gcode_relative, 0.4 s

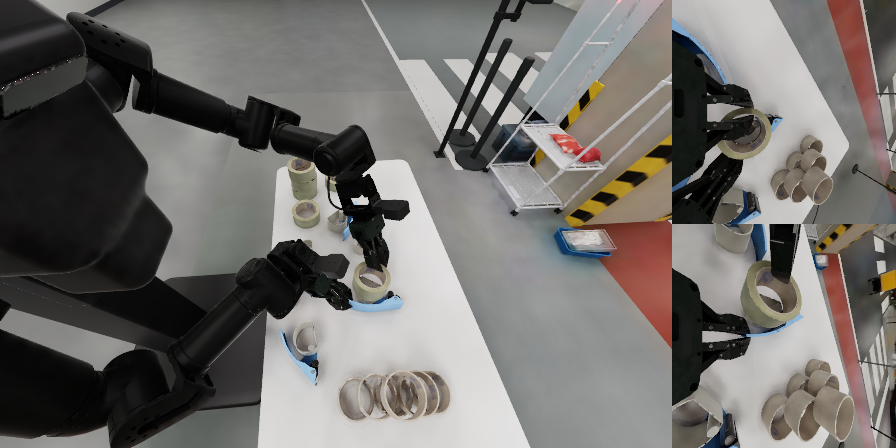R 460 -79 32, 57 -27 -77, -43 -90 -1, 2. L 559 -2 94, 31 -49 -82, -70 -69 15, 14. Camera 403 -301 717, 5 60 -80, 100 -7 0

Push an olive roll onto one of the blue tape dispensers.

T1 G91 G1 X-0.2 Y-0.6 Z-0.3 A0.0 B0.0 C0.0 S0.0
T2 G91 G1 X-5.2 Y-7.8 Z-2.1 A0.6 B-0.1 C0.1 S0.0
